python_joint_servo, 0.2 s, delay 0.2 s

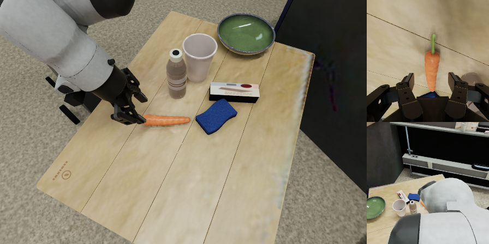R joints -5 15 4 -138 58 162 36, 533 -13 88, 29 27 -92, -68 74 0, 56. Camera 794 -143 542, -30 34 -89, 75 66 0
arm.servo_j([-0.088, 0.257, 0.065, -2.408, 1.020, 2.823, 0.633])
arm.gripper.move(0.056)

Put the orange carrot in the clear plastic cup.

arm.servo_j([-0.103, 0.373, 0.107, -2.349, 1.152, 2.872, 0.505])
